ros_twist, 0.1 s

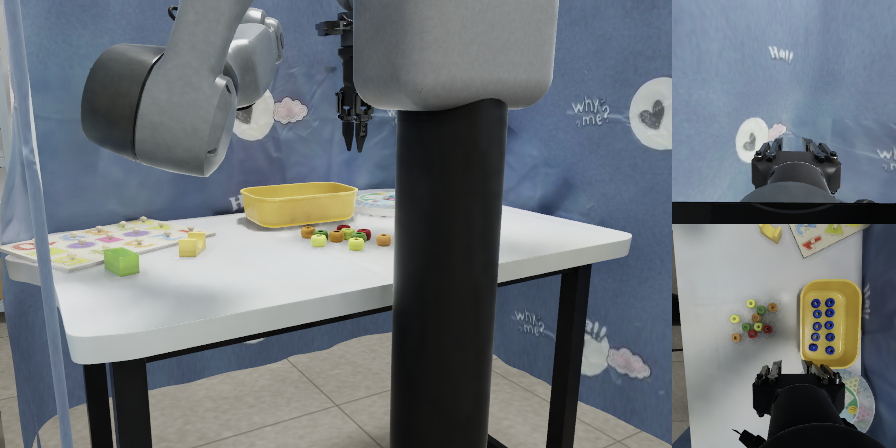R 456 -147 164, 0 0 -100, 100 0 0, 41. L 476 315 303, 81 57 -8, 58 -82 0, 39. Camera -556 464 268, 85 -48 -22, -49 -87 0

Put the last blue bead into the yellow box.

finished: true
